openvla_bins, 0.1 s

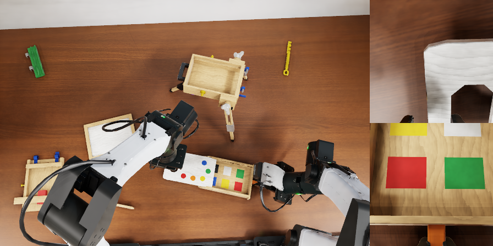R 211 171 875, -65 15 75, 21 -91 36, 9. L -53 113 874, -4 40 91, 98 20 -5, 22. Camera 896, 0 -37 -93

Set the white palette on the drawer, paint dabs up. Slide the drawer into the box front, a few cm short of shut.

128 128 128 128 128 128 0 122 129 131 127 128 129 58
